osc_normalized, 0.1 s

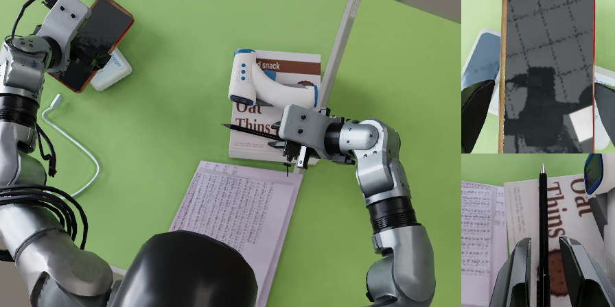R 307 -10 79, -10 75 -66, 99 12 -1, 21. L 348 343 41, 54 -16 -83, -26 -97 1, 81. Camera 118 -6 966, 15 6 -99, 36 -93 0

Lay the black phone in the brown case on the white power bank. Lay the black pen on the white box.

[0.000, 0.002, -0.003, 0.000, 0.000, 0.000, 0.45, 0.006, -0.002, 0.009, 0.001, -0.009, 0.002, -1.00]
